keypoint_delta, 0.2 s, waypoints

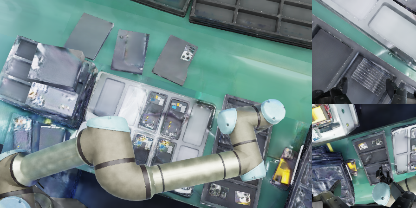R 249 961 -79, 27 88 38, -83 1 56, 88. L 293 1341 246, -21 98 -6, -30 0 95, 70. Camera 1383, 0 96 27, 100 0 0

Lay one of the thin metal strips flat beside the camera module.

L510504486536500530460500514
